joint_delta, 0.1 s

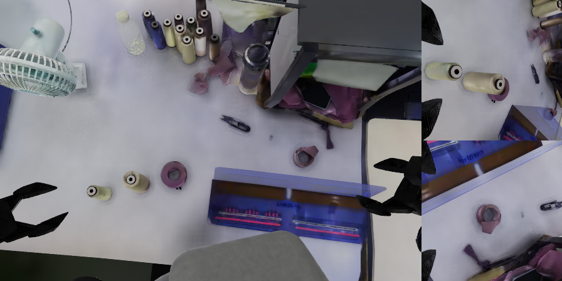R joints 24 -40 -32 -136 16 47 93, 312 -363 171, 28 42 -86, 86 -52 2, 92. L joints 53 26 62 -121 18 10 -87, 195 430 182, 44 -63 -64, -82 -57 0, 69. Camera 182 38 980, 25 2 -97, 8 -100 0

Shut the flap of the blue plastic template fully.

R479428571546430393478500 L500500500500500500500501
